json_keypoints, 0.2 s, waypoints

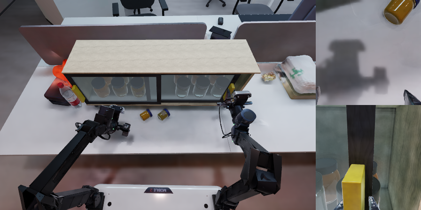R 496 -377 241, 100 5 9, 4 -100 3, 20. L 332 204 154, 45 -14 -88, -28 -96 1, 88. Camera 6 -15 891, 52 2 -85, 2 -100 -1
{"right": {"points": [376.7, -382.3, 230.4, 495.2, -356.8, 240.2, 497.0, -396.8, 241.3]}, "left": {"points": [277.2, 221.1, 260.1, 316.5, 152.4, 155.0, 346.6, 255.9, 153.9]}}

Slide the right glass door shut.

{"right": {"points": [377.2, -437.7, 214.7, 497.0, -417.1, 216.0, 497.3, -456.5, 215.5]}, "left": {"points": [276.8, 220.7, 260.0, 316.1, 151.4, 155.2, 346.5, 255.6, 153.9]}}
